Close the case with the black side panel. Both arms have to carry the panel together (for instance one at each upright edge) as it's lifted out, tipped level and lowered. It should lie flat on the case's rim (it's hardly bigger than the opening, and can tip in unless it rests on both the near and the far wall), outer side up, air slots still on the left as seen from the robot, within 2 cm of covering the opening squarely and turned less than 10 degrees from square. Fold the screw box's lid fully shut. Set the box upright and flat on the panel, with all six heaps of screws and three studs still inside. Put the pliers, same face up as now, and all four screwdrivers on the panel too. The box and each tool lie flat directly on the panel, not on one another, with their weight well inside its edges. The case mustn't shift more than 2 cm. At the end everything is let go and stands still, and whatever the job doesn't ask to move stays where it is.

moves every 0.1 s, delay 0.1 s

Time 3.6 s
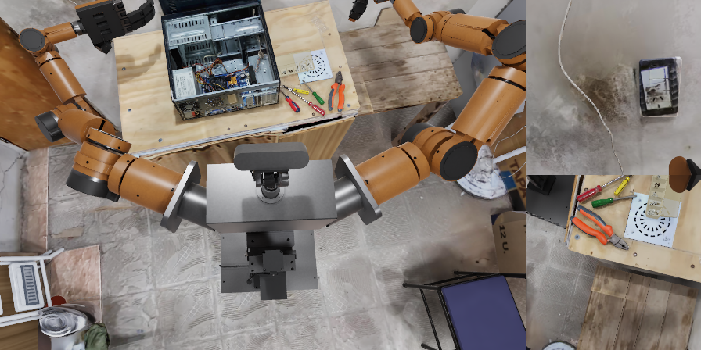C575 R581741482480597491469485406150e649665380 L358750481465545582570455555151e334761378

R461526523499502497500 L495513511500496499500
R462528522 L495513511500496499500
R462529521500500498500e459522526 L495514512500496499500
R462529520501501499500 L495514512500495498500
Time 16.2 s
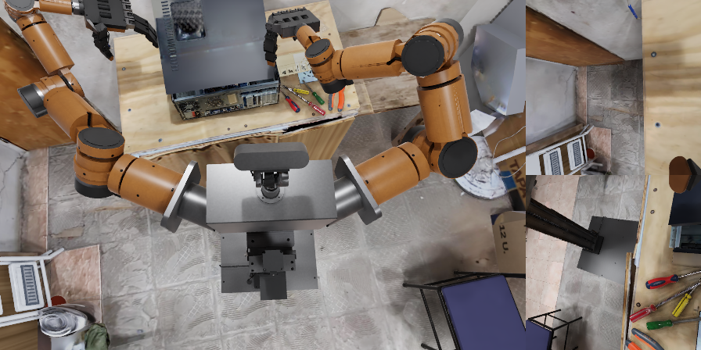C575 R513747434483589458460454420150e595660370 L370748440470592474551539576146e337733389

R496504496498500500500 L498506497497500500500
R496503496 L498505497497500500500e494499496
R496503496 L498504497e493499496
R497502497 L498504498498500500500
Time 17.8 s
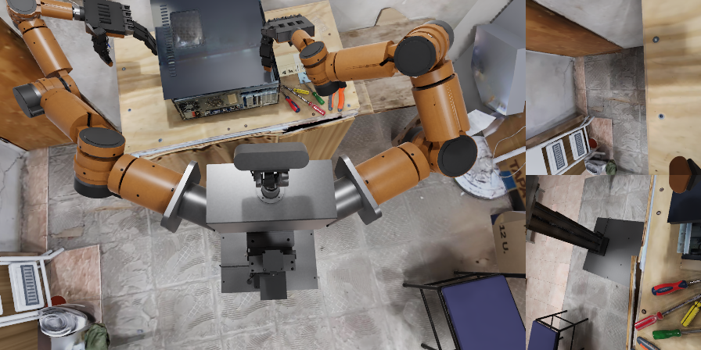C575 R510752431484587454460451422150e592663372 L367754438471589466553545572146e334733387

R498501498 L499501500
R498502499 L500502500499499500500
R498502499 L500502499
R498501499 L499502499
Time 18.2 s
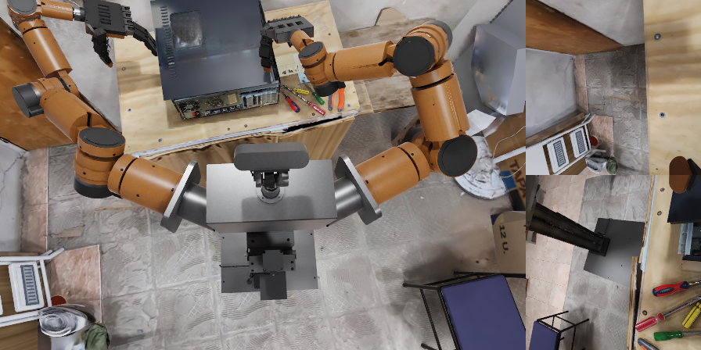C575 R509752431484587453459451423150e591663372 L366755437471589465552545572146e333733387

R498501499 L499502500499500500500
R498501499
Re502502505
Re502502505
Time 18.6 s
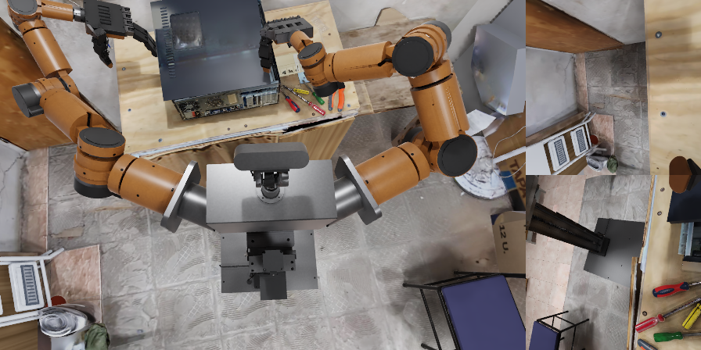C575 R509753431484587453459451423150e591664372 L366756437471589464552546572146e333733387

hold
hold
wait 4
R499499501497500501500 L500499500497500500500
R500498504494499501500 L500497501495500500500
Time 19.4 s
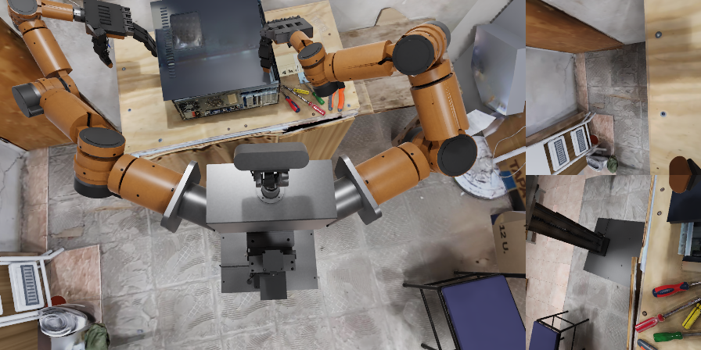C575 R509753431484586452460450423150e592664374 L366756437471588463552547571147e334732387

R500498506493499501500 L502496502495499500500
R499498506493500501500 L502497502494499500500
R499500507493499501500 L502501502493499499500
R499503507493499501500 L503504502493499499500
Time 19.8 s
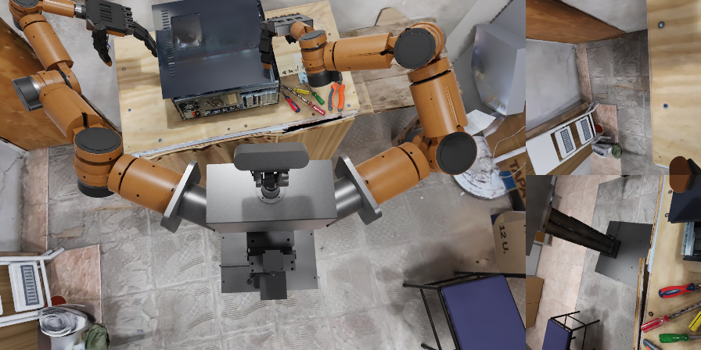C575 R510752434486580442461442429150e594667379 L366756438472584453551554567147e338726390

R499504504495500500500 L502508501496500499500
R499504502 L502508500498500498500
R498504501498500499500 L500510500498499499500
R498503501 L500509500498499499500
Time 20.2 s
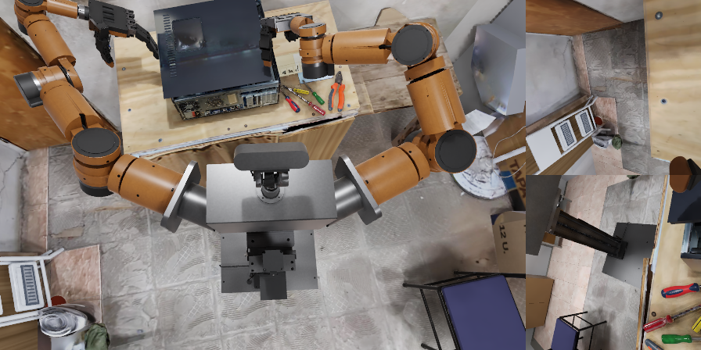C575 R510754436486578439460439432150e594670383 L366759438473582449551557564147e341724391

R497503500 L500509500499500498500
R499502499500499499500 L501507500
R499502499 L501507500
R498501499 L500504500
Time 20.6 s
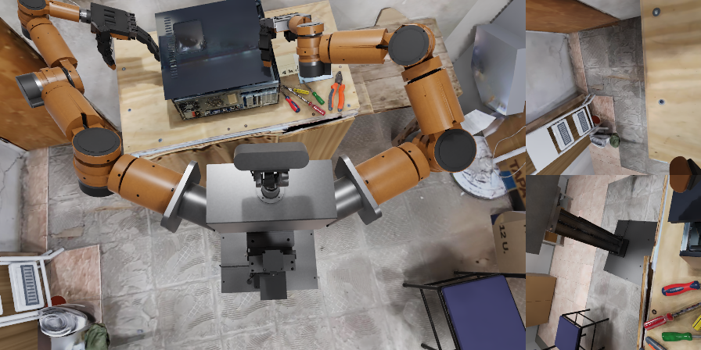C575 R510755436488578438460439432150e592672384 L366763438475582448552556564146e341726391

R499500500499500500500 L500504500
R499501500 L500505500500500498500
R498501499500500499500 L500505500
L500504500
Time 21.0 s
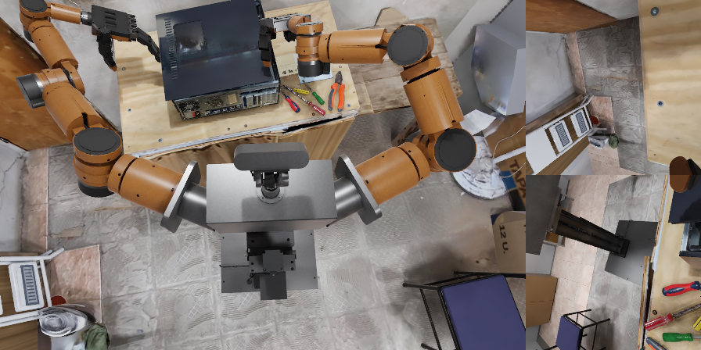C575 R509755436489577438459439432150e592673384 L366765438476582448553556564147e340727391

R498501499 L500504500
L501504500
L500503500500500499500
hold
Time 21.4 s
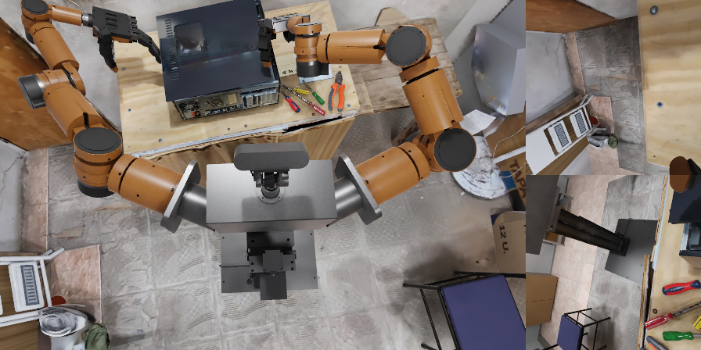C575 R509756436489577438459439432150e591673384 L366767438477582448554555564147e340729391

R499500499500500499500 L501501500
L501502500
R498500499 L500502500
L500502500
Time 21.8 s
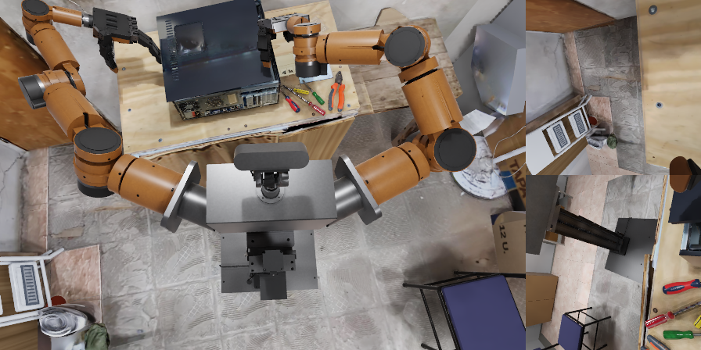C575 R509756436490578438458440432150e590673384 L366768438477582448554555564147e340729391

L500502500500500499500
L500502500
R499501499500500499500 L501502500
L501502500
